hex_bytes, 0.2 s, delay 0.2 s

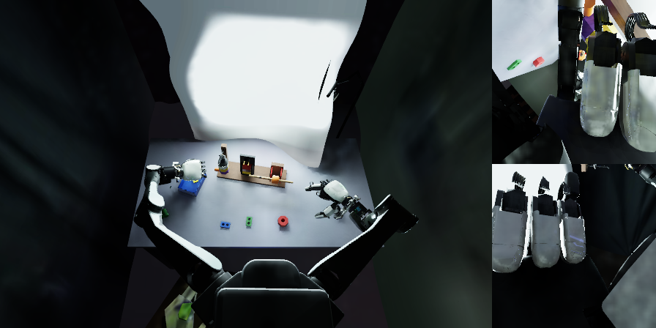R 289 1089 462, -93 33 -18, 28 28 -92, 94, tips 37 138 74, 41 13 82, 22 79 11, 36 77 -2, 48 77 -19. L -260 1172 654, -5 96 27, 98 0 17, 42, tips 19 -107 82, 20 -38 84, 16 -73 18, 32 -72 8, 49 -71 -4. Camera 1248, 0 86 51, 100 0 0

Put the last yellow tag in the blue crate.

8008008008008008000008008008008008008008008008008008008008008008007EB803852800800800A73800800800800800800800800800800800800800800800
